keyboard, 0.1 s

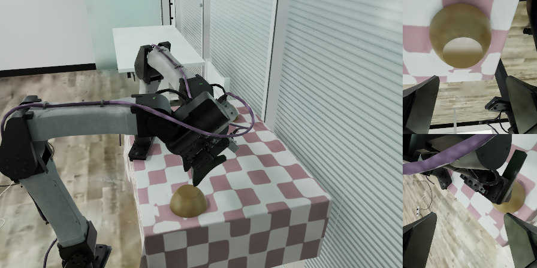R -29 435 708, 20 43 88, 65 62 -45, 87. L -25 603 800, 9 99 -8, 32 -11 -94, 86. Camera 725, 0 50 86, 100 0 0

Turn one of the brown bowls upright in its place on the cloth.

L> f3 s1 i1
